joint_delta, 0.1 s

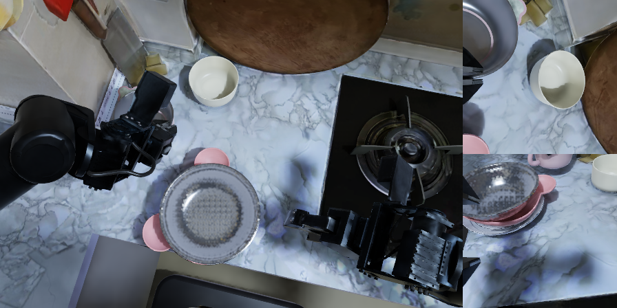R joints -14 -60 39 -133 -145 25 -56, 274 -68 130, 10 62 -78, -13 -77 -63, 59. L joints -13 53 -21 -125 95 64 52, 410 216 95, 56 -13 -82, -34 -94 -8, 7. Camera 167 33 782, 31 7 -95, 21 -98 0

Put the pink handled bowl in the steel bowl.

R500500500500500500500501 L483544534426604537526493
